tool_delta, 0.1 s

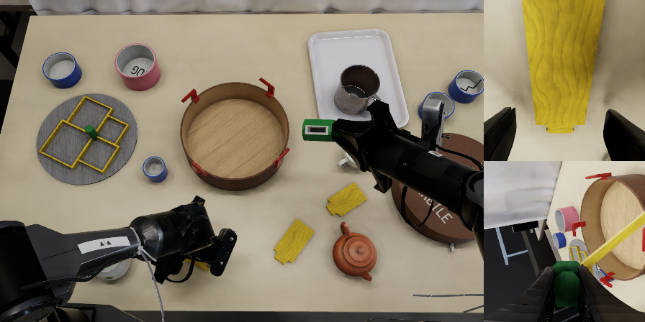R 147 591 286, -63 45 63, 26 89 -38, 18. L -138 818 161, -25 96 10, -42 -1 -91, 67. Camera 849, -1 93 37, 100 1 0

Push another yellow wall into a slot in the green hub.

R500500500500500500482 L505500517501501497501
